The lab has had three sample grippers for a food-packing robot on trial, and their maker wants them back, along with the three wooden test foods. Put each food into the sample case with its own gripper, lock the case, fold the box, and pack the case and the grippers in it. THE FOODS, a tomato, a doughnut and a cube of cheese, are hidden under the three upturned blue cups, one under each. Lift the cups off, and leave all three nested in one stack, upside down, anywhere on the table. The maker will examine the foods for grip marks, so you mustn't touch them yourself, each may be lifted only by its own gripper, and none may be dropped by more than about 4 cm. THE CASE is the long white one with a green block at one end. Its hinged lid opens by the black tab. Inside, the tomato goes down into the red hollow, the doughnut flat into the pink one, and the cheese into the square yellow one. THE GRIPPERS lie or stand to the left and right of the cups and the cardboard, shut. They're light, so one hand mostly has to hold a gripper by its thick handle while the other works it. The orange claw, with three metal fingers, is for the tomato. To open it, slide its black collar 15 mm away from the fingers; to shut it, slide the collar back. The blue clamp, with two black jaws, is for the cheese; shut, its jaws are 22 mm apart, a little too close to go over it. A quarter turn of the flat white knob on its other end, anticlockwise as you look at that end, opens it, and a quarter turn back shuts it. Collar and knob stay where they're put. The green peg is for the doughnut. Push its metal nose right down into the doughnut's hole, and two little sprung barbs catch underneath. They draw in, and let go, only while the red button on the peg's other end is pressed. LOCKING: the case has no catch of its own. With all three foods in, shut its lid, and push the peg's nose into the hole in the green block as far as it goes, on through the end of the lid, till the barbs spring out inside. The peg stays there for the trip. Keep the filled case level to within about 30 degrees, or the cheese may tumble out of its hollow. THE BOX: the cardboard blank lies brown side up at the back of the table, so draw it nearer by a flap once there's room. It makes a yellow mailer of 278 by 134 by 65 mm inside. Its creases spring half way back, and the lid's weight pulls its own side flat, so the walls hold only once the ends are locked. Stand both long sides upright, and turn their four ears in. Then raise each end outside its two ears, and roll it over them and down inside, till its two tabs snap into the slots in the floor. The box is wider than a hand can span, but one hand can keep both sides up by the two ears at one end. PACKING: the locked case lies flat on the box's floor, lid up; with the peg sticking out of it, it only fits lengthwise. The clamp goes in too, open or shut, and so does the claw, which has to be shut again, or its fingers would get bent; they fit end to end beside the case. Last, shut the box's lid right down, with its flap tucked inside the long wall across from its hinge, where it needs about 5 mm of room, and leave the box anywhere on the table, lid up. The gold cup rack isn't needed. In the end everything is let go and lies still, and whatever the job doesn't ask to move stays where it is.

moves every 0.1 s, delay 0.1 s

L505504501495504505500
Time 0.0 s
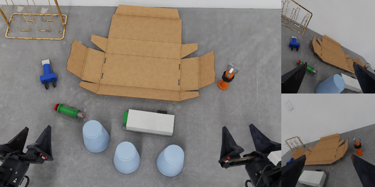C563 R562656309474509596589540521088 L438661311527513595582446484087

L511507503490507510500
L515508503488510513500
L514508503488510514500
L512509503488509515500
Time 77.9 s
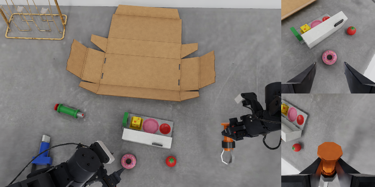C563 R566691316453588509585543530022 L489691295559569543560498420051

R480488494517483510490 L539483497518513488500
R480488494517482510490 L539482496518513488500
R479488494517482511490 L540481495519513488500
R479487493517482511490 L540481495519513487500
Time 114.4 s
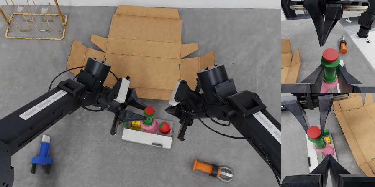C563 R521670326440577524539502592000 L510673324590538480477502403022

L510513513498514499490
L507513509497511499490
R494500503 L501515499497506499490
R489500504 L499515496498503498490
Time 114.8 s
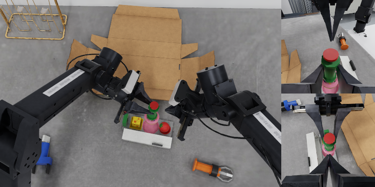C563 R521670326440576524539502592000 L513678329586539468464501407022

R487500506 L500518497498502498490
R490500507 L500517497497501498490
R492500507 L499509497497501498490
R492500506 L499503497497501498490
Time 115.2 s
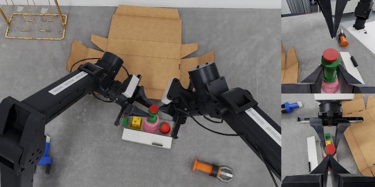C563 R516670327440576523538502593000 L513683329586539467463502407022

R493500505 L499500497497501498490
R493500505 L499500497497501498490
R493500506 L499500497497500498490
R493500506 L499500497497500498490
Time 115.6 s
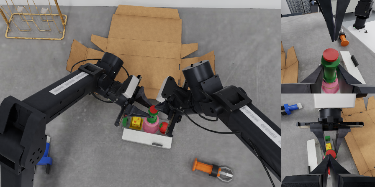C563 R513670328440576523538502592000 L513684329586538466463502407022

R495500505 L499500498
R498500504
R500501503
R501501503
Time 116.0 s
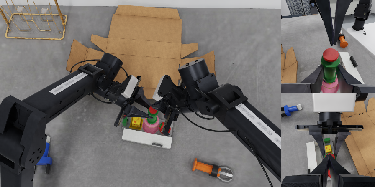C563 R511670329440576523538502592000 L513684328587536466463501407022

R501501503
R501501502
R501501502
hold
hold
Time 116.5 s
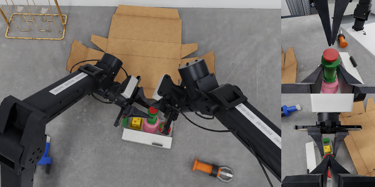C563 R512670329440576524539501592000 L513684328587536466463501407022

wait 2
R500513500 L500509500
R500526500 L499518501
R500533500 L499521502
R499531502 L500518502
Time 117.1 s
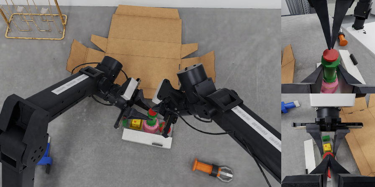C563 R512677329441577523539502592000 L513688328586536465463499407022

R498517503 L501516502
R498505502 L501516502
R499505501 L501509502
R500511500 L501503501
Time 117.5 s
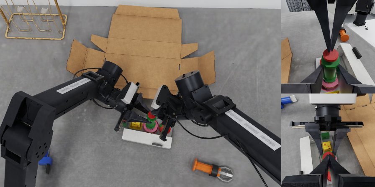C563 R512683330440577524539502592000 L513694328586536465463499407022

R500514500
R499514501
R500509500
R501506499
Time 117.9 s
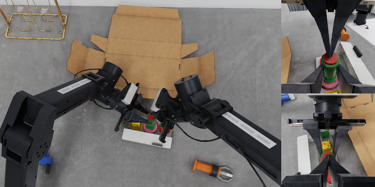C563 R511687330440576525539501592000 L512695328586536465463499407022

R502500498 L501494501
R502495497 L501489501
R502491497 L500484501
R502488498 L500481501
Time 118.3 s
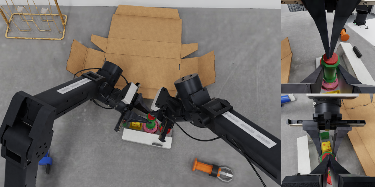C563 R511686330439576525539501592000 L512693328586536465463500407022

R502487497 L501481501
R502487497 L501481500
R505488496 L500486500
R507489495 L500492500
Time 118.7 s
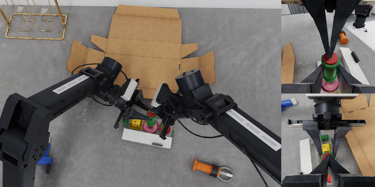C563 R511680330439576525539501592000 L512688328587537466463500407022

R508491494 L500496500
R506491495 L501496500
R505492496 L501496500
R504491497 L500496501
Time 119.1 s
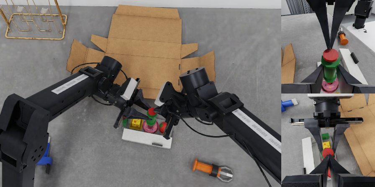C563 R514677329441577525540502592000 L512687328587536466463500407022

R504490497 L500497501
R503490496
R501493497
R500495497
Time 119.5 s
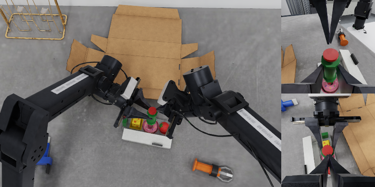C563 R515675329441577525541502591000 L513686329587536466463501407022

R499496498
R499497498
R498497498
R499497498
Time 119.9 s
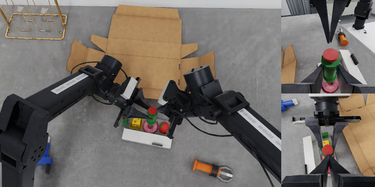C563 R515675329441577525540502591000 L513686329587536466463501407022

R499497498
R499498499
hold
hold
